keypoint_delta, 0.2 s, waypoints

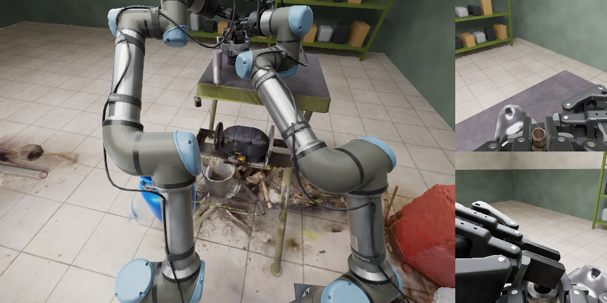R 30 230 900, -61 21 76, 78 0 63, 31. L 31 208 901, 70 39 59, 65 -1 -76, 15. Camera 1331, 2 73 68, 100 -2 0

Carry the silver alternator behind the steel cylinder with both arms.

R496506501523497519476498481 L497505502488501512508500488
